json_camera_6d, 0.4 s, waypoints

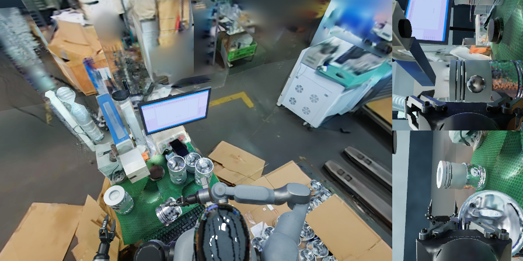R -152 397 995, -93 31 19, 33 49 81, 9. L -448 456 1003, -3 -78 62, 0 62 78, 103. Camera 1234, 0 -63 -78
{"right": {"position": [-0.152, 0.397, 0.995], "rotation": [-0.159, -0.812, 0.561, 0.331, 0.492, 0.805], "gripper": 0.009}, "left": {"position": [-0.448, 0.456, 1.003], "rotation": [1.000, -0.020, 0.018, -0.002, 0.623, 0.782], "gripper": 0.103}}

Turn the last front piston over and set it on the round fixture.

{"right": {"position": [-0.110, 0.342, 0.909], "rotation": [-0.088, -0.704, 0.705, -0.106, 0.710, 0.696], "gripper": 0.000}, "left": {"position": [-0.448, 0.456, 1.002], "rotation": [1.000, -0.020, 0.018, -0.001, 0.625, 0.780], "gripper": 0.103}}
